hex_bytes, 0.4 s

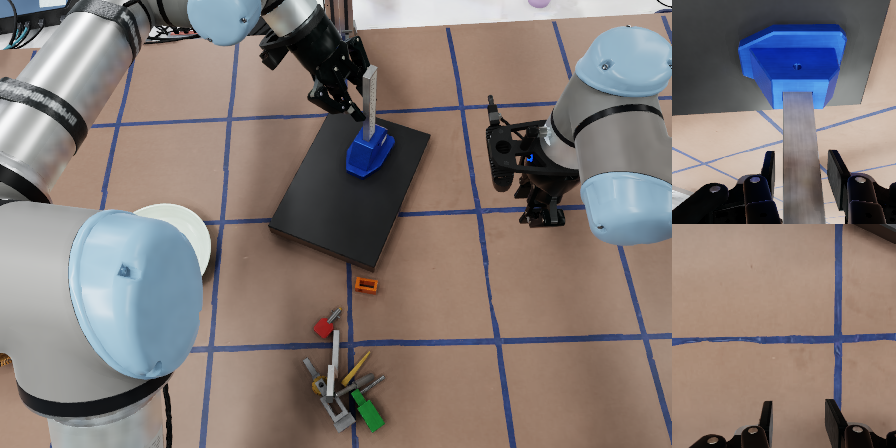R 255 659 321, 0 100 2, -1 -2 100, 40. L 12 639 505, 54 79 -29, 48 0 88, 40. Camera 808, -5 91 41, 100 5 0

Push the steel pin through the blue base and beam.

8008008008008008008EA7FD8107D18008008008E1
